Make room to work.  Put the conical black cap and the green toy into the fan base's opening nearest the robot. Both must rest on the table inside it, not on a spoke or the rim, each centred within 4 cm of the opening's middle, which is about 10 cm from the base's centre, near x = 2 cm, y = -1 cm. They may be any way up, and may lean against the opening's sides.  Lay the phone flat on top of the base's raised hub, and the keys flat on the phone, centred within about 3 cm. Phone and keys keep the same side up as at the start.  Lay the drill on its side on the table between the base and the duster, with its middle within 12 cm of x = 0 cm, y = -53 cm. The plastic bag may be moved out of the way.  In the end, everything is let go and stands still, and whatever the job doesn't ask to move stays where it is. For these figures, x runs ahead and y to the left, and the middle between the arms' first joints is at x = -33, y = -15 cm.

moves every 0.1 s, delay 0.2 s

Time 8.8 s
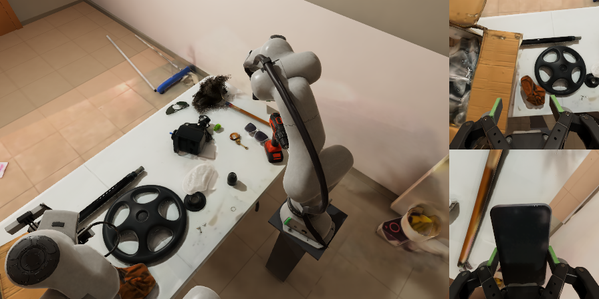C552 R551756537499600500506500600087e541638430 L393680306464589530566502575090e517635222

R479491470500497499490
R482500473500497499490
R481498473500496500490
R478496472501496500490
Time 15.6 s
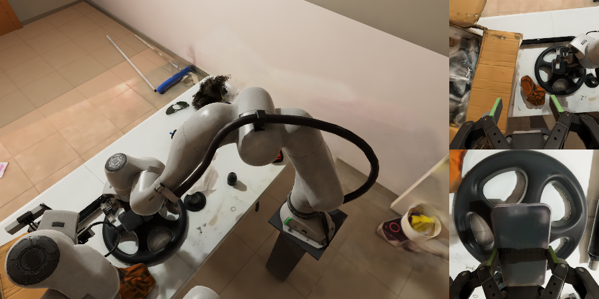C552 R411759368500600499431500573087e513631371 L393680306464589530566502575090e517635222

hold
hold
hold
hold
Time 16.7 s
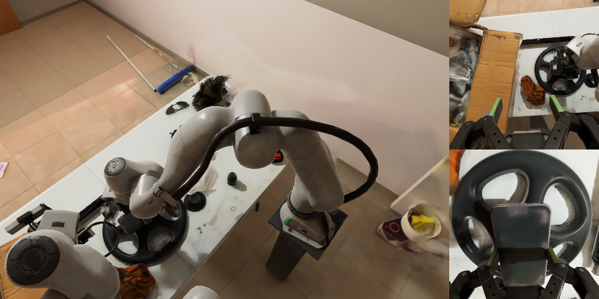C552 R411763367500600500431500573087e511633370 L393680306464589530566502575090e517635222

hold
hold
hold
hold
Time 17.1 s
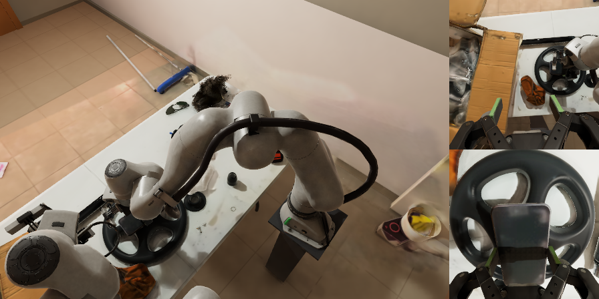C552 R411763367500600500431500573090e511633370 L393680306464589530566502575090e517635222

hold
R501486500
R501472501
R505464507500500500460
R510469513500500500460
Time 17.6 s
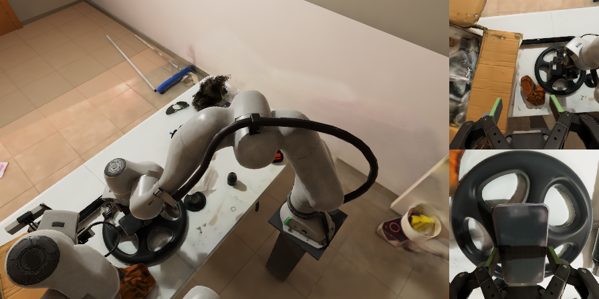C552 R411758367500600500431500573090e513631371 L393680306464589530566502575090e517635222

R514484522501500500460
R517490527501500501462
R519497529501499501472
R519499529501499501482
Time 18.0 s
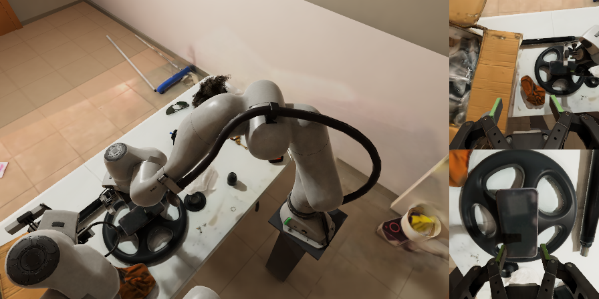C552 R417748377499600501432499573052e521624373 L393680306464589530566502575090e517635222

R518501529501500501493
R517501529
R518500530
R518500529501499501500
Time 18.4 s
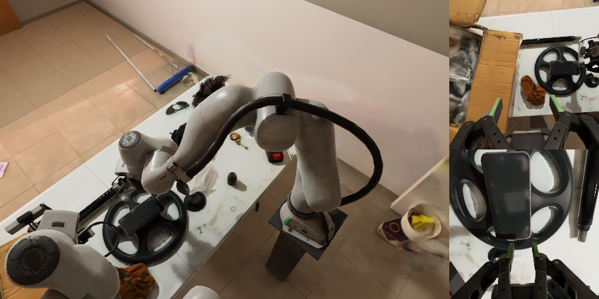C552 R423749388499600502432498573039e525621376 L393680306464589530566502575090e517635222

R517499528
R518501528501499502500
R518500529
R518500530
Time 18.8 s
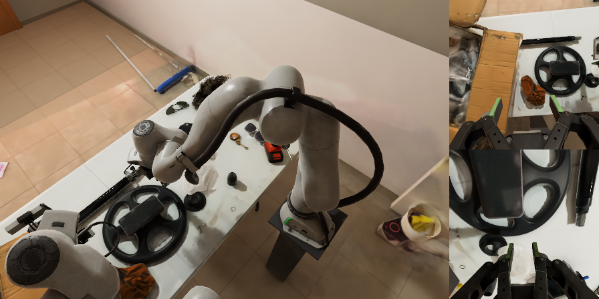C552 R431748401498600503431496573040e530618379 L393680306464589530566502575090e517635222

R518500529501500501500
R517500529
R518500528
R517499529501499501500
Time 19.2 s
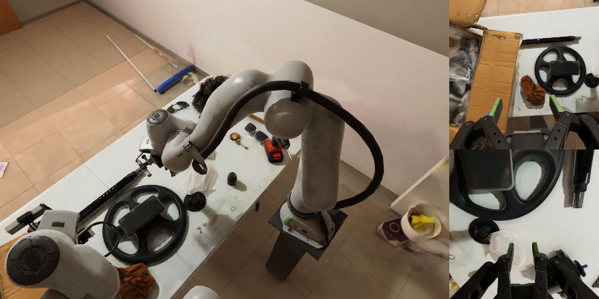C552 R439749413496600504432494573040e534616382 L393680306464589530566502575090e517635222

R517499529
R518501528501499502500
R518500529
R517500529
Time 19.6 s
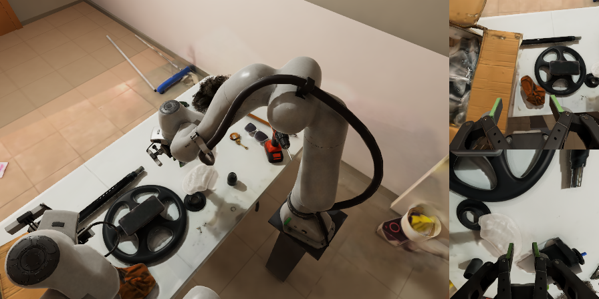C552 R447748427495600506431492572040e538615385 L393680306464589530566502575090e517635222

R517500528500500501500
R516500529
R518500529501500502500
R517499529
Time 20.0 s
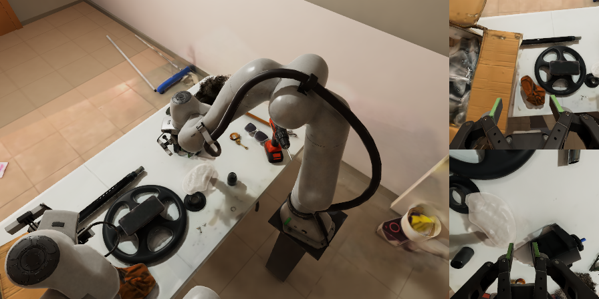C552 R454748438494600507431491572040e540615387 L393680306464589530566502575090e517635222

R517500528
R517500528501499501500
R517500529
R517501529501500502500
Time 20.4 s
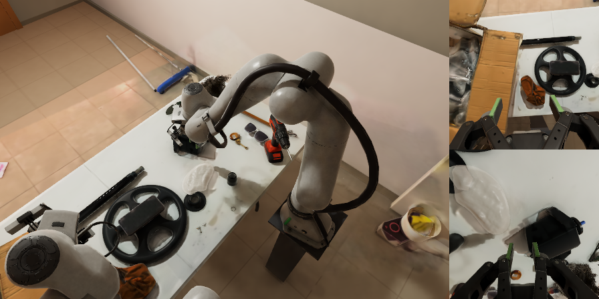C552 R463748452493599508431489572040e543614390 L393680306464589530566502575090e517635222

R517501530
R516501530
R516501529501499501500
R515500529
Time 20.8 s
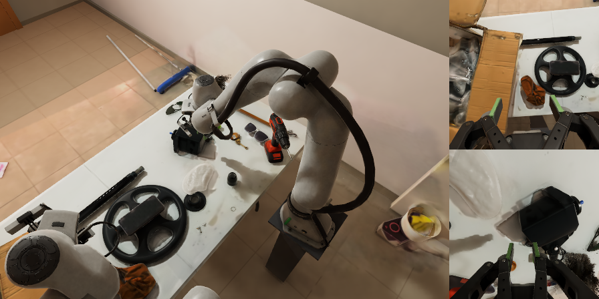C552 R470748465492599509431487572040e544615393 L393680306464589530566502575090e517635222

R516501530
R516500531500500501500
R516500530501500502500
R516500529
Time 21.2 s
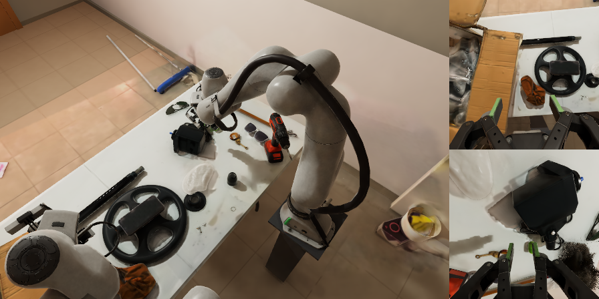C552 R478748477490599511431486571040e544616396 L393680306464589530566502575090e517635222

R515504529
R514506531500499501500
R508505518
R504509513
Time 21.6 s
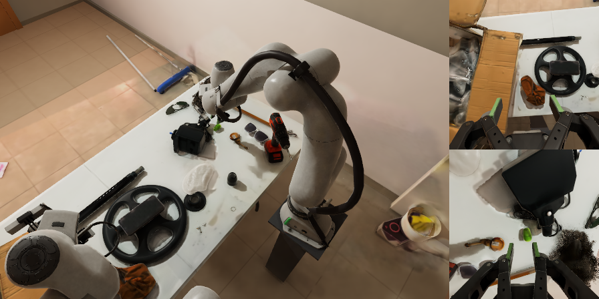C552 R485750489489599512431484571040e543617401 L393680306464589530566502575090e517635222

R501514510
R504517516501500501500
R502510510
R497507503
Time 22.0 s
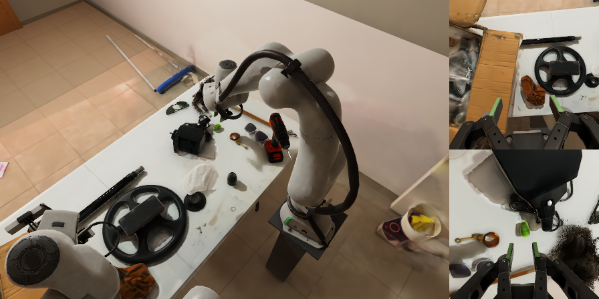C552 R487755494489599512431484571040e541620405 L393680306464589530566502575090e517635222

R497509501
R499511504
R499510504
R498506503
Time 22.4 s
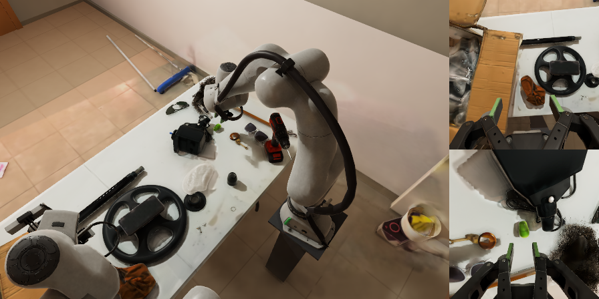C552 R487758494489599512431483571040e539622407 L393680306464589530566502575090e517635222

R498507502
R498508503
R498508503
R498504503
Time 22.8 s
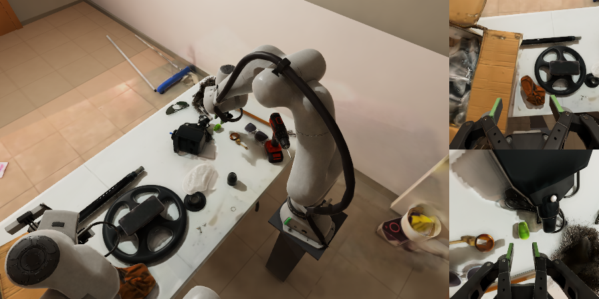C552 R487761495489599512431483571040e538623409 L393680306464589530566502575090e517635222

R498501501
hold
hold
hold
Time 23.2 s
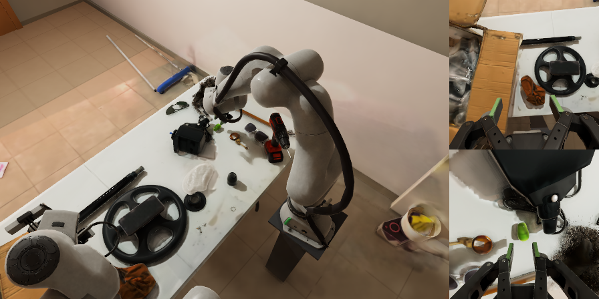C552 R486762495488599512431483571040e537625410 L393680306464589530566502575090e517635222

hold
R499509501500497500500
R498518501500494500500
R498516502500496500500
R497513503
R497510502
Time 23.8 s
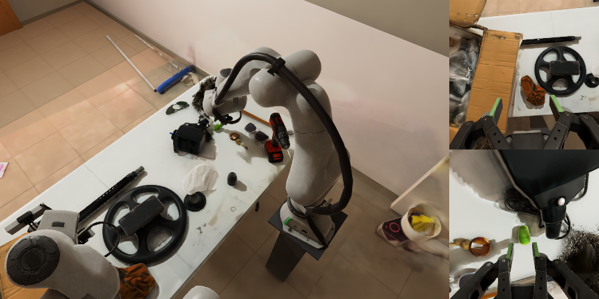C552 R486767496488599511427484567040e536626412 L393680306464589530566502575090e517635222

R498512501
R499510503
R498506502
R498507502
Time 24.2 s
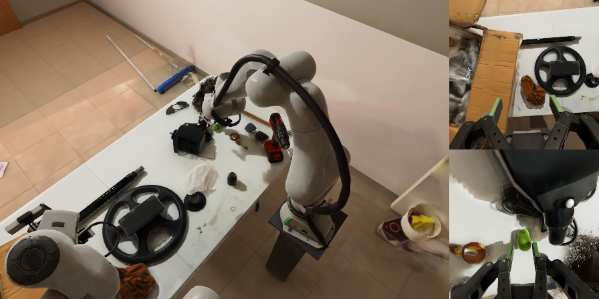C552 R485771496488599511427483567040e534629415 L393680306464589530566502575090e517635222

R499506501
R498505501
R498505501
R499508502
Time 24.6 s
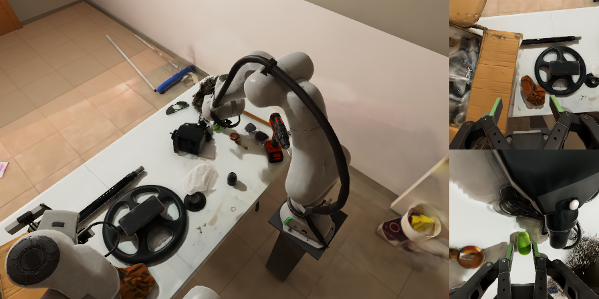C552 R485773496488599511427484567040e533631417 L393680306464589530566502575090e517635222

R499506502
R499502501500500501460
R499499500500500501460
R500500500500500500462
